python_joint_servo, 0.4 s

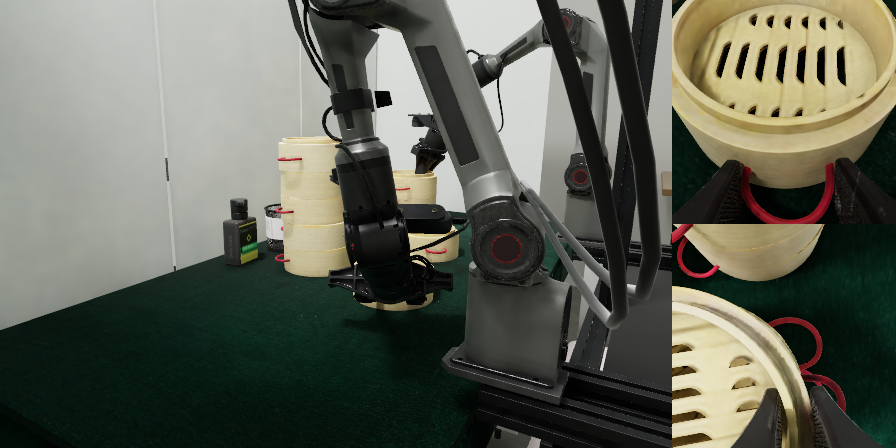R joints -10 95 -62 0 37 -2, 380 -373 141, 40 -6 -92, -14 -99 0, 14. L joints 9 117 -10 70 -60 12, 195 158 32, 33 -75 -57, -91 -41 2, 43. Camera -106 773 289, 53 -82 -22, -84 -54 0
right.servo_j([-0.173, 1.660, -1.076, 0.001, 0.653, -0.041])
right.gripper.move(0.014)
left.servo_j([0.160, 2.048, -0.179, 1.219, -1.048, 0.218])
left.gripper.move(0.043)

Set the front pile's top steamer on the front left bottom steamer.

right.servo_j([-0.167, 1.617, -1.104, -0.003, 0.727, -0.033])
right.gripper.move(0.000)
left.servo_j([0.152, 2.063, -0.187, 1.200, -1.049, 0.237])
left.gripper.move(0.000)
